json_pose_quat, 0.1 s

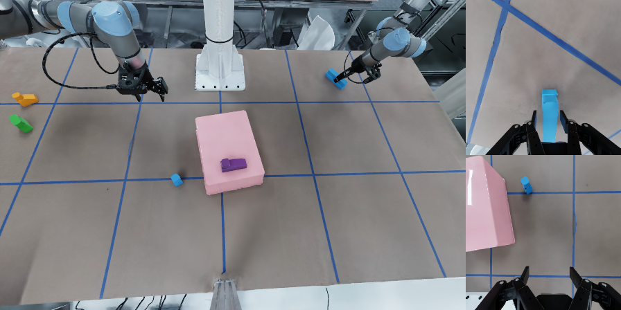R 329 -274 172, 0 0 -100, -1 -100 0, 87. L 75 646 31, -30 -17 -94, 49 -87 0, 54. Camera 861 -12 789, -42 6 -91, 5 100 5
{"right": {"position": [0.329, -0.274, 0.172], "rotation": [0.002, -1.000, 0.006, -0.001], "gripper": 0.087}, "left": {"position": [0.075, 0.646, 0.031], "rotation": [0.044, 0.952, 0.252, -0.168], "gripper": 0.054}}

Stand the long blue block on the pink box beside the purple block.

{"right": {"position": [0.330, -0.274, 0.172]}, "left": {"position": [0.075, 0.644, 0.026], "rotation": [0.046, 0.952, 0.251, -0.168]}}
